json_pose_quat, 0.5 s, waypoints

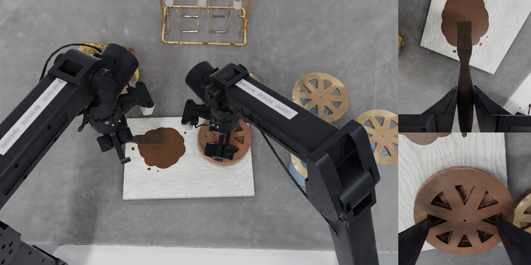R 326 -45 51, 0 -5 -100, 98 -19 1, 81. L 273 181 159, -2 1 -100, -90 -43 1, 20. Camera 3 2 856, 38 2 -93, 2 -100 -1
{"right": {"position": [0.326, -0.045, 0.051], "rotation": [0.018, 0.770, 0.638, -0.014], "gripper": 0.081}, "left": {"position": [0.273, 0.181, 0.159], "rotation": [0.000, -0.847, 0.532, 0.011], "gripper": 0.020}}

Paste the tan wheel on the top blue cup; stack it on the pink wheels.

{"right": {"position": [0.318, -0.069, 0.085], "rotation": [0.018, 0.771, 0.636, -0.013], "gripper": 0.082}, "left": {"position": [0.274, 0.182, 0.159], "rotation": [0.000, -0.848, 0.529, 0.007], "gripper": 0.001}}
